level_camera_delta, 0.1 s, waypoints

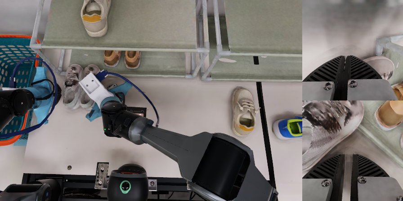R -143 671 232, -28 79 55, 75 -18 64, 11. L -309 662 224, 0 91 42, 6 -42 91, 0. Camera 846, 0 96 29, 100 0 0

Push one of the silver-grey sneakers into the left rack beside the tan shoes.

R528480505503501503530 L488491484499509505500
